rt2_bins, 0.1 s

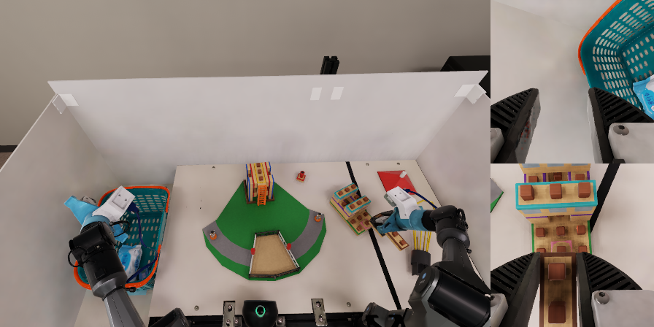R 306 -382 110, 47 20 -86, 41 -91 1, 31. L 267 476 282, 64 46 -61, -29 -60 -75, 43. Camera -80 70 905, 63 0 -78, -2 -100 -1

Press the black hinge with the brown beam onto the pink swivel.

0 131 129 127 128 128 128 255 128 128 128 128 128 128 136
